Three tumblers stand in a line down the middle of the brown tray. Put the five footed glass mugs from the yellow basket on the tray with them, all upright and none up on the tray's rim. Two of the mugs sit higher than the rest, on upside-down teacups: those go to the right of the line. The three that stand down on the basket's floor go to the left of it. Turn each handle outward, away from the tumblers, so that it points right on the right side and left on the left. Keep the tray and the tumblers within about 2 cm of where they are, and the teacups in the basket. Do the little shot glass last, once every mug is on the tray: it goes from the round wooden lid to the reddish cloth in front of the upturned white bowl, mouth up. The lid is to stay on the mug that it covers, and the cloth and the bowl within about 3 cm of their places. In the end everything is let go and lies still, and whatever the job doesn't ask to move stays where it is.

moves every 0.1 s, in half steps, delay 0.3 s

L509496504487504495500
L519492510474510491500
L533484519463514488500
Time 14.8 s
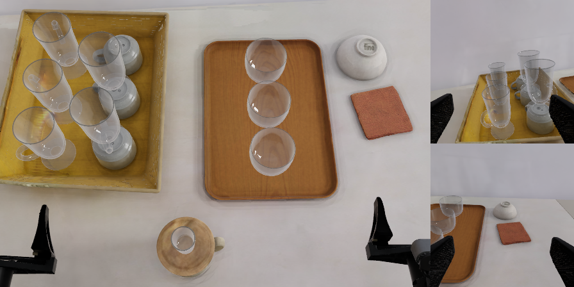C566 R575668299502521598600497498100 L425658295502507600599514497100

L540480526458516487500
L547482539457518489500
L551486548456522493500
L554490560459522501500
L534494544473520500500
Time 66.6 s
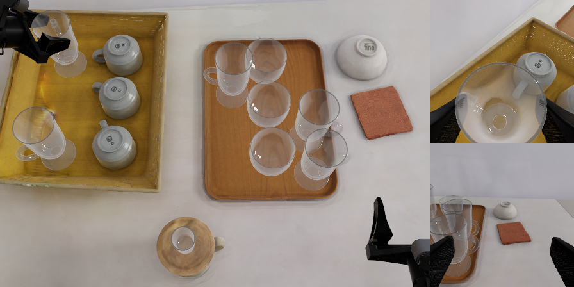C566 R575668299502521598600497498100 L420684392556567549568497427070

L569342477498472500490
L579360470497466503490
L586374471499460506490
L585396475504462507490
L579414479508464507490
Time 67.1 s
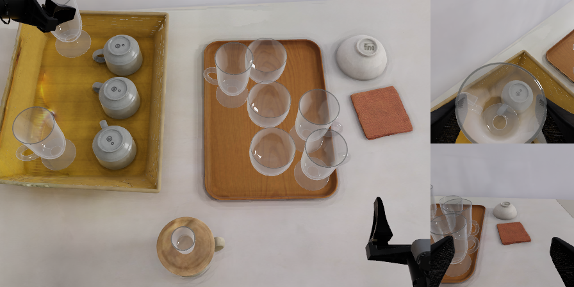C566 R575668299502521598600497498100 L433658389547570553578494438070

L570430483508466507490
L566438482509468504490
L563438478513470503490
L561434478515472501490
L565436471516472499490
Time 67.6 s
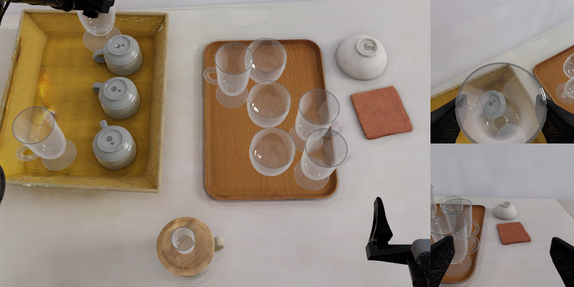C566 R575668299502521598600497498100 L452648384531576558589498455070

L566440467516474497490
L564444465516474497490
L562450464514476497490
L561456460514476497490
L557462459513476495490
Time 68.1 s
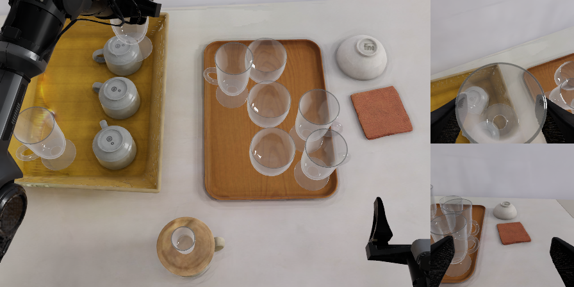C566 R575668299502521598600497498100 L468645376519576562595500469070

L556472455514476497490
L554478455512474497490
L552480456512476499490
L548488457514476497490
L548502459514476499490
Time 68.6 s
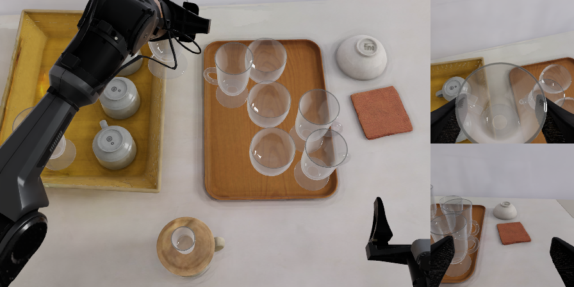C566 R575668299502521598600497498100 L483647367510576565599501483070

L545512462512476499490
L544518468514474499490
L541524473516474499490
L538528475516476500490
L520508487515484501490
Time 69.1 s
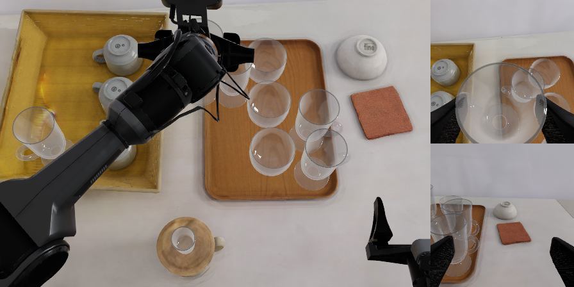C566 R575668299502521598600497498100 L496653356500574567600502498070

L513506495516486500490
L509504502516488499490
L509504504516486499490
L511504504514488499490
L509498504515492501490
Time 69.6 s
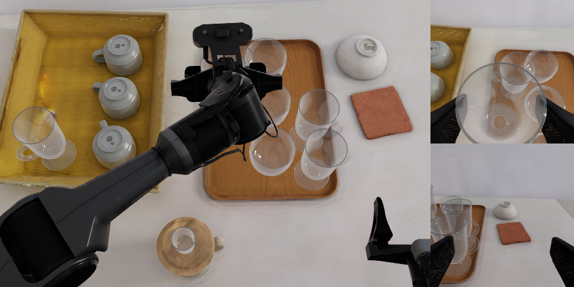C566 R575668299502521598600497498100 L503662352492571570600502509070

L503490505515492501490
L500480508515494501490
L498480509515494501490
L496480509513496501490
L498480509513496501490
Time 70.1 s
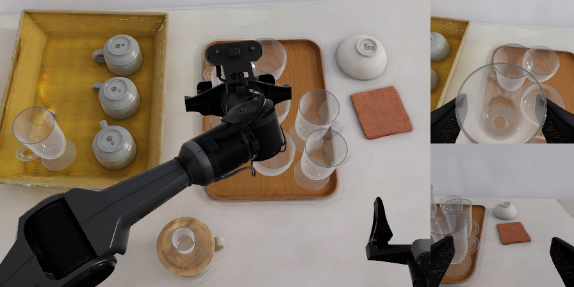C566 R575668299502521598600497498100 L506669351489570571599501514070

L498482509513496501490
L497480507513496501490
L495474507512496499490
L492470508510498500490
L490468510511498502490
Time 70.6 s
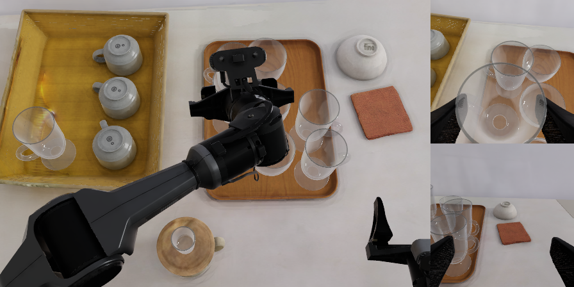C566 R575668299502521598600497498100 L508671351488569572599501516070

L492466510511498502490
L492466510511498502490
L492470508510498500490
L495474505508500498490
L498480502
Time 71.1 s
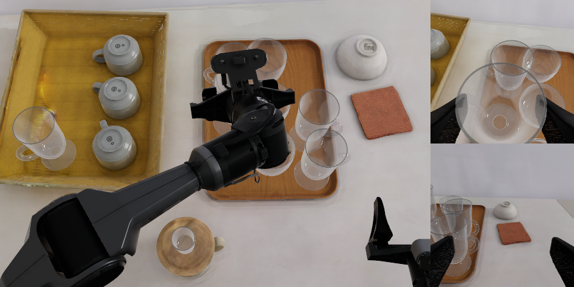C566 R575668299502521598600497498100 L507671351487568572599502516070

L500490500
hold
hold
hold
hold
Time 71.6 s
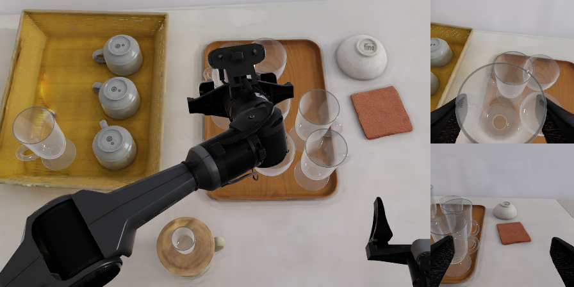C566 R575668299502521598600497498100 L507667352487565575599501517070

hold
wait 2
L502510500500498500490
L504522499500496500490
L504552501500488500490
L506580501498480502490
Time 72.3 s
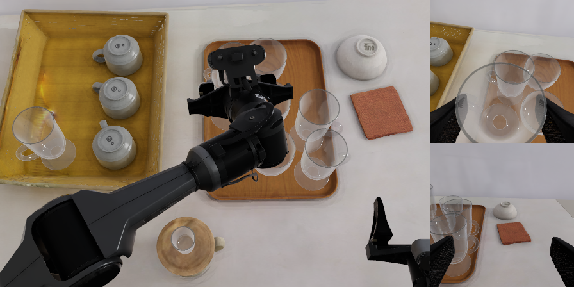C566 R575668299502521598600497498100 L506668352486565575599501517070

L504594501498476502490
L502586500498480502490
L498572500498482502490
L497550503500488500490
L497540503500492502490
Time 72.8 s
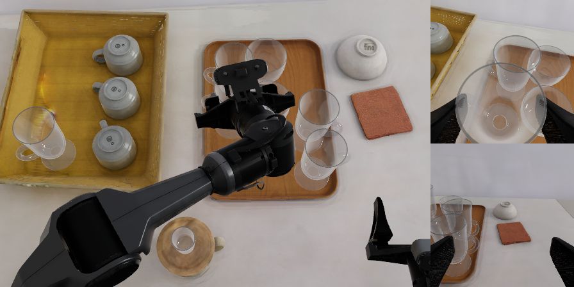C566 R575668299502521598600497498100 L508681351479566573596500527070

L497530503
L497528503
L496522501500498502514
L496518501500500502514
L498514500498500502510
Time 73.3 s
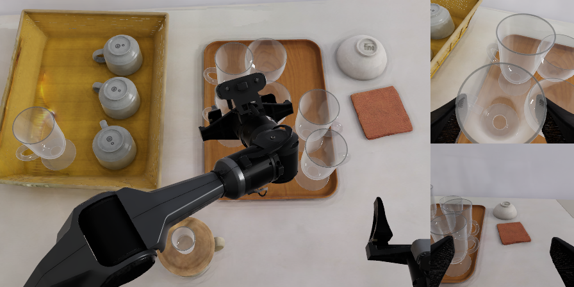C566 R575668299502521598600497498100 L508688352476565572595500532070

L498522498
L497528495495500503500
L497528495495498503500
L498516492495502503500
L501502487495504503500
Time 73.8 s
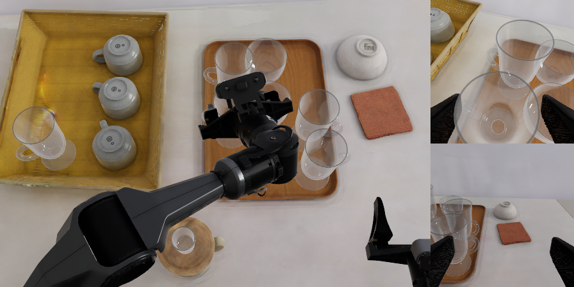C566 R575668299502521598600497498100 L508687352476564573595499532083

L498462474494510501500
L497424460494514499500
L475420460491512498510
L450436466489508498510
L430460472487504499506
L421480476485504499500
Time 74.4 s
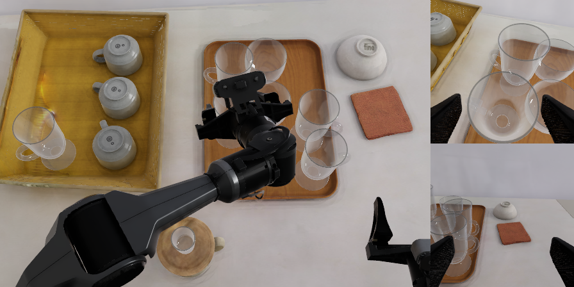C566 R575668299502521598600497498100 L507678348481565573596499526087

L416488482487502497500
L416490482487502497500
L416494482487502499500
L414496482487502499500
L414498482489502498500
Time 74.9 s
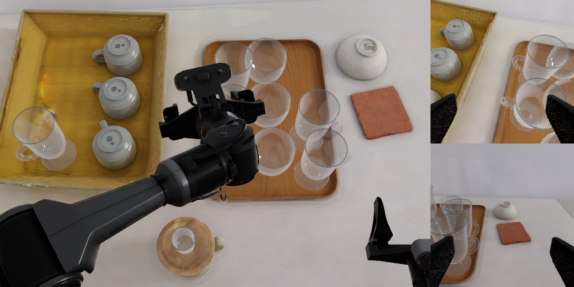C566 R574668299502521598600497498100 L491670343483570569597500525093

L414500480489500498500
L416502480491500498500
L416504480491500498500
L416504480491500498500
L415504478491500498500
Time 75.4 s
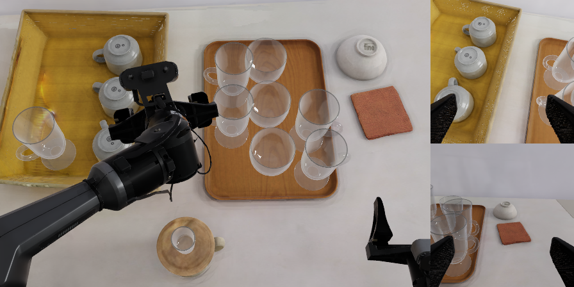C566 R574668299502521598600497498100 L473668339483575564597500524093

L417504477494500499500
L417506477494500499500
L417508477
L417508477496498499500
L417510477
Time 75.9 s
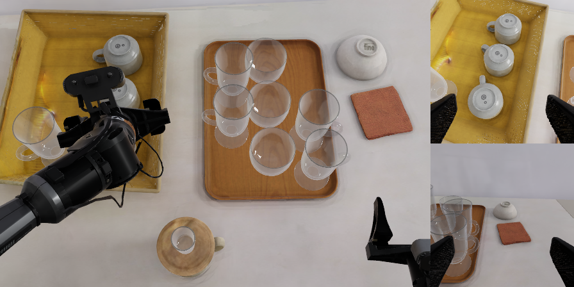C566 R574668299502521598600497498100 L455668335483577562597501525093

L418510479
L422512480498498498500
L450510486
L457512491
L459512493500498498500
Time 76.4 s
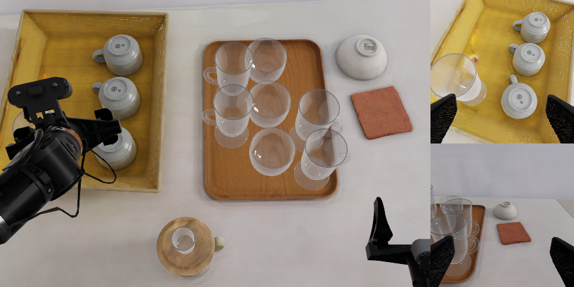C566 R574668299502521598600497498100 L437669330482578560596501527093

L458512493
L466512493
L472510494502500498500
L478508495
L483506496
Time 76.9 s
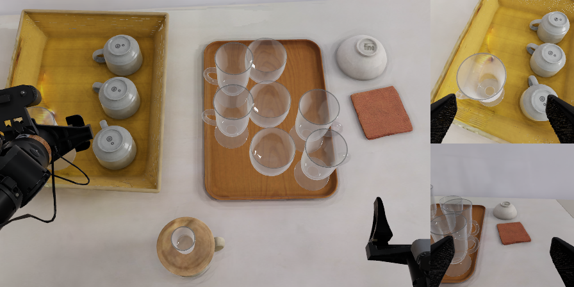C566 R574668299502521598600497498100 L428670329481578560596501529093

L485506499
L485508499500498498500
L485510499
L487508499
L491506498
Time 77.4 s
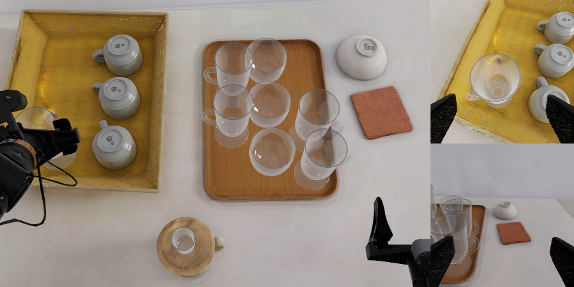C566 R574668299502521598600497498100 L424671328481577560596501529093

L498504498
hold
hold
hold
hold
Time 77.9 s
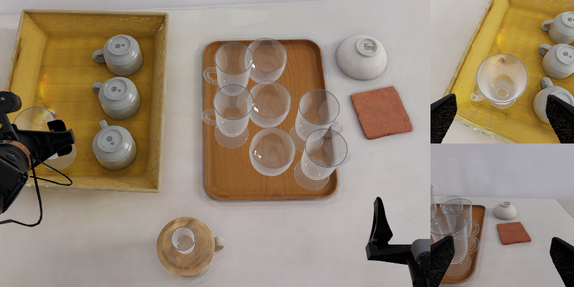C566 R574668299502521598600497498100 L422672328480577560596501529093

L498510509
L493518516
L489540533
L485560544
L486562546
L486554540
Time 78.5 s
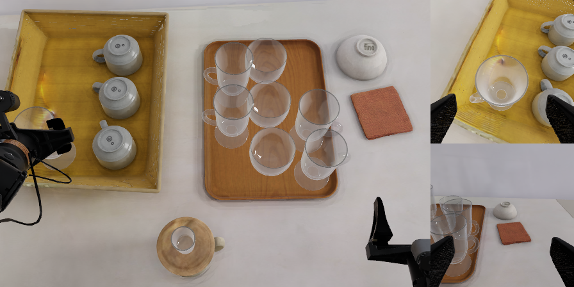C566 R574668299502521598600497498100 L421674330482577561596500529093

L489546535
L491538526
L493532522
L495520513500500502460
L497512507500500502460
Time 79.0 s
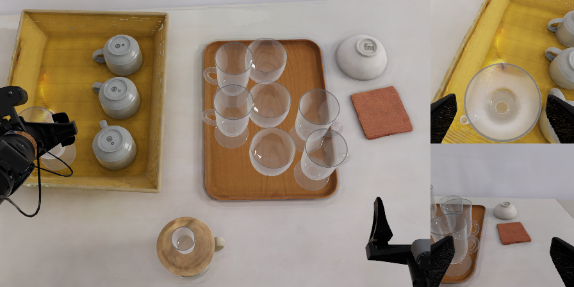C566 R574668299502521598600497498100 L419684338482578560596500529093

L498506502500500502474
L498508500498500500482
L500508500498500500482
L500508500498500500482
L500498500
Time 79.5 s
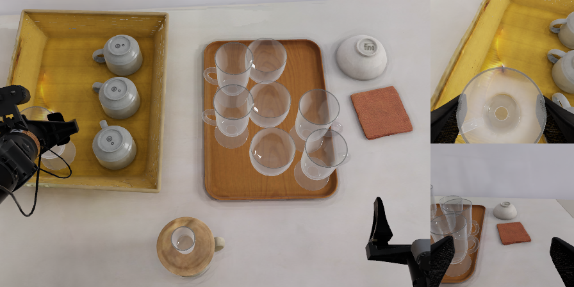C566 R574668299502521598600497498100 L418686339481577561596500529071

L500490500
L498468500
L498448498
L506410499500498502490
L517372502505500505490
L543354499507508505490
L563354490505514503490
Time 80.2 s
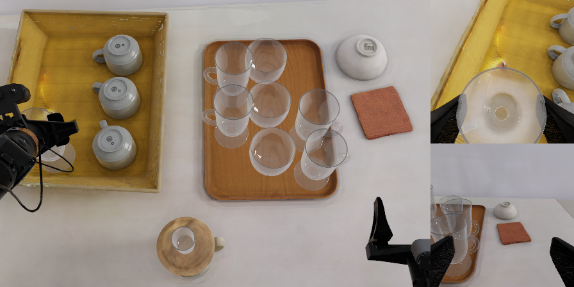C566 R574668299502521598600497498100 L418683338481580557595502530071

L584372480502518500490
L594386473502520500490
L597414477505520497490
L595434483507520496490
L588446489509518496490
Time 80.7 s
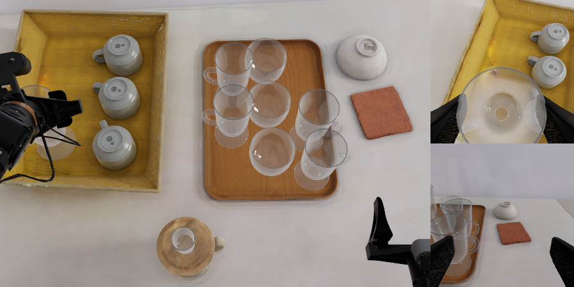C566 R574668299502521598600497498100 L430661336483580558597505522071

L586452491509518496490
L587456493509520496490
L584462492509520496490
L586464491507520496490
L586464489507518496490
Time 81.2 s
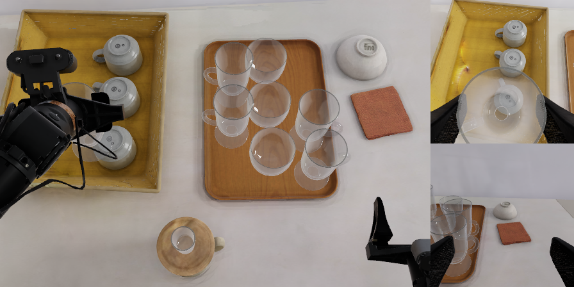C566 R574668299502521598600497498100 L449654332493580560600503508071

L586464489507518496490
L586466489507518496490
L588470491508520498490
L586472491508520498490
L586478491507518496490
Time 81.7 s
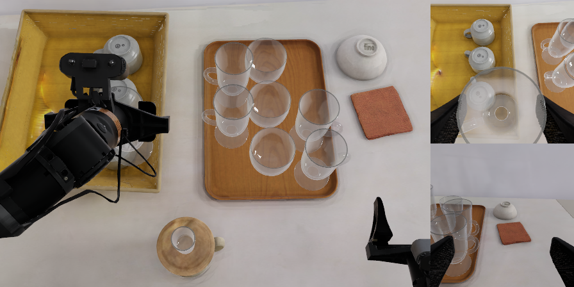C566 R574668299502521598600497498100 L467653329502580560600502494071

L586482491507518496490
L586484491507518496490
L585494496509518496490
L586502500509516494490
L584506502508516492490
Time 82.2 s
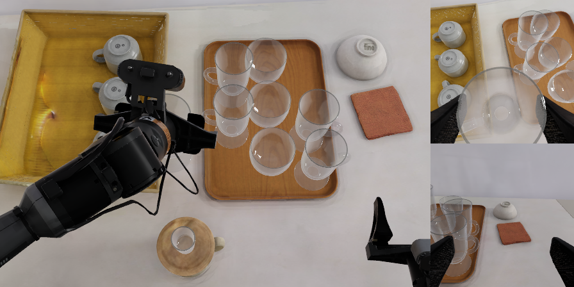C566 R574668299502521598600497498100 L485655327509580559598503481071

L573508507508514492490
L559506509508512492490
L548502512508510492490
L539496512508508492490
L535490509508506492490
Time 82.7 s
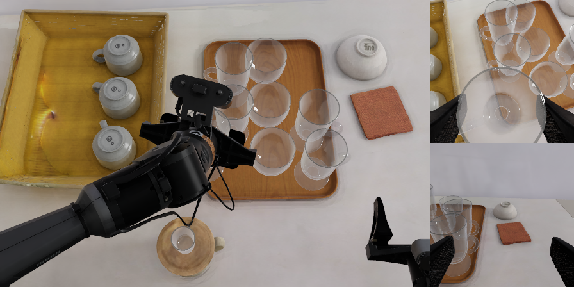C566 R574668299502521598600497498100 L498664326514580558596503473071

L530486506508506492490
L526480505508506492490
L524480505508506492490
L522482505507506492490
L521486504507506494490
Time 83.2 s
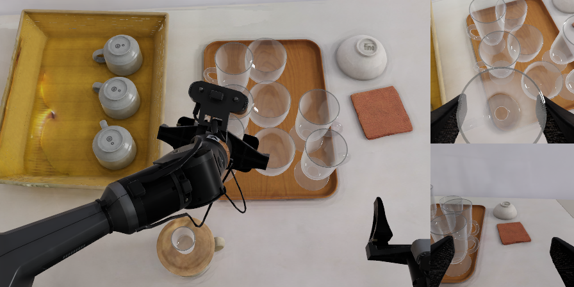C566 R574668299502521598600497498100 L503668327516580558595503470071

L519488504507506494490
L517484504507504494490
L515478503507504494490
L513474503507504494490
L513470501507504492490
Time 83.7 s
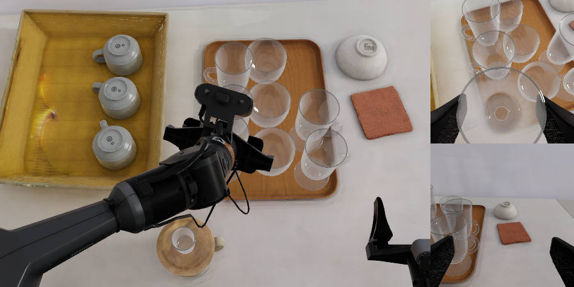C566 R574668299502521598600497498100 L504671327517580558595503469071

L513470501507504492490
L513470501507504494490
L511472502507502494490
L507474503505502495490
L505478503503500495490
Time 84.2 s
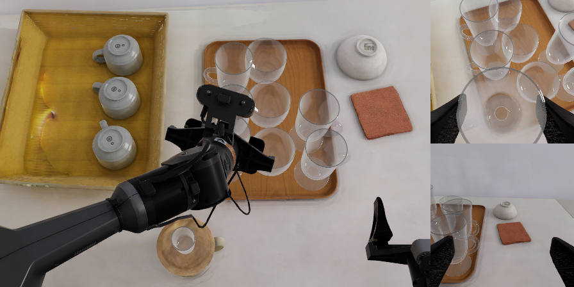C566 R574668299502521598600497498100 L505671327517579558595502468071

L502486502
L500494502
hold
hold
hold
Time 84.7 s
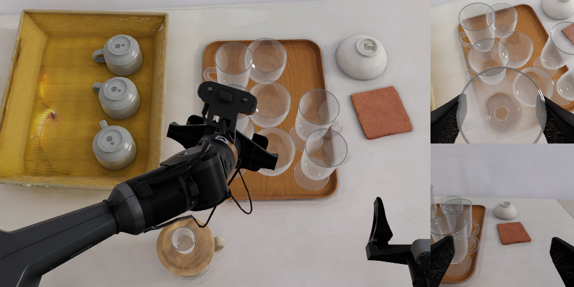C566 R574668299502521598600497498100 L506668328520577560595501468071

L500514500500502500490
L502526502
L504554501500508500490
L503580503500510502490
L503588503498512502490
L499586504498508502490
L497578505
L497564505
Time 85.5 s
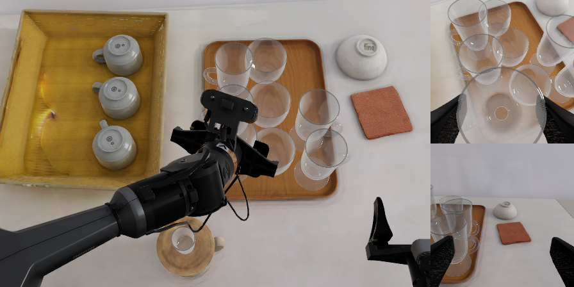C566 R574668299502521598600497498100 L508676327524577559592500462071

L497554503
L494544501
L492538502
L490530502497498505514
L490524500497498505513
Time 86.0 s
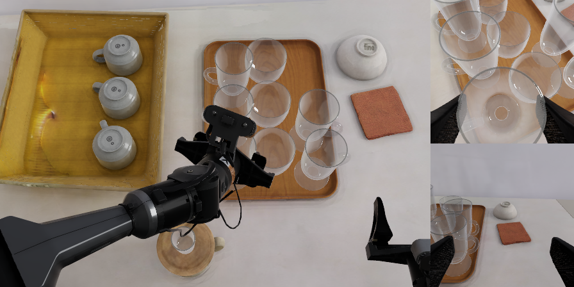C566 R574668299502521598600497498100 L509686328526576559592500460071

L490520500497498505509
L487522499497496505500
L487522499497496505500
L485522499497496505500
R490500500496494501500 L483502489495498505500
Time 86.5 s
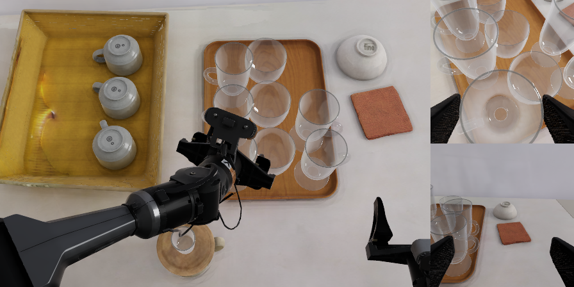C566 R574668299502521598600497498100 L509686328527576559591499459083

R480500500492488500500 L479480480495498507500
R465500499485480499500 L469452478497500505505
R457498499482476500500 L457434481497502505505
R459498499482476500500 L459438482497504505500
R457498499481476498494 L444454498499510504507
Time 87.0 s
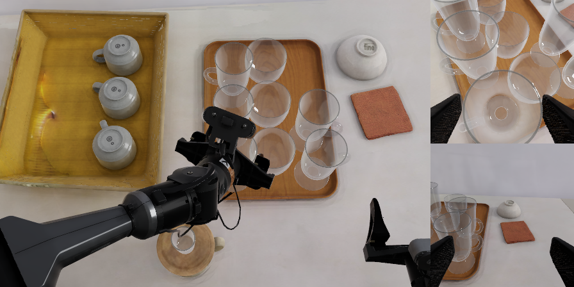C566 R572668299497524597600497504100 L508683327527576559592499460085

R452498498481474498494 L431466513498514502507
R454498498481474496500 L425472523500518502500
R452498496481474496500 L429472524502520498500
R450498497481474496500 L431472523505520495500
R450496497483474496500 L436474524505520495500
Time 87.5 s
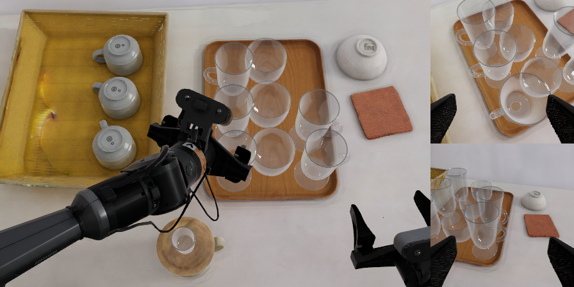C566 R562668298479537591597498523095 L496670329530576558589500453094

R446496496482474494493 L436474524509518494500
R443496494480474494493 L434474527511518494500
R443498494482474492500 L436476526512516491500
R443498492482476492500 L434476527514516489500
R441498492483476489500 L432476527515514486500
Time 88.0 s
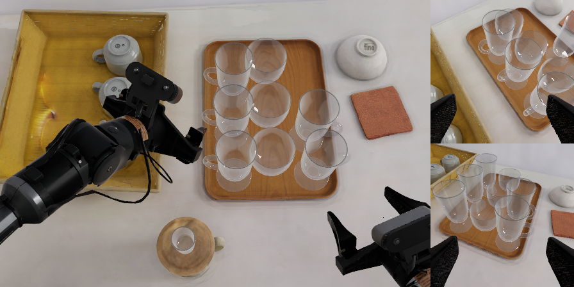C566 R551668298464549580591499541088 L481664335539572557582500443094

R445498494483478489500 L434478525515514486500
R437498493483478487493 L441482519515516484500
R428498489482476485493 L446484516515516484500
R419498487482474483493 L463488510513516485500
R419496487482474483500 L477492505510512488500
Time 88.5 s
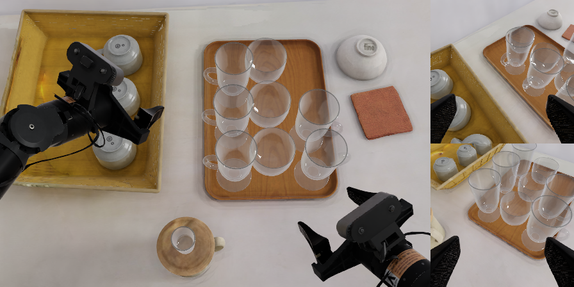C566 R539668295454561565582500558085 L465658342549562561578501437094

R417498483484476483493 L494502499502510491500
R416500480484476483495 L503510495496506493500
R418500479486478483500 L507512494495504495500
R420500481488480482500 L509512494495504495500
R418500479486480483500 L509512494495504495500
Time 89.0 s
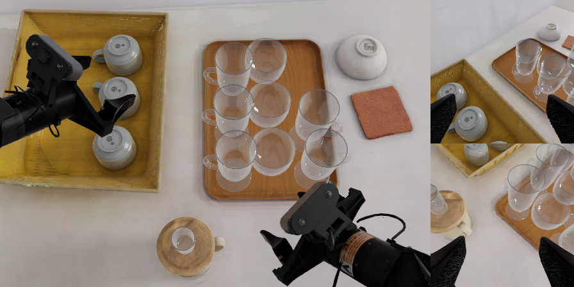C566 R521668292451573547569501572074 L458655345555554564574503433094

R422502478486482483500 L509512494495504495500
R448500485491488488500 L507510496495502495500
R456500485494490489500 L503506497
R461500488495490489500
R458500487494490489500
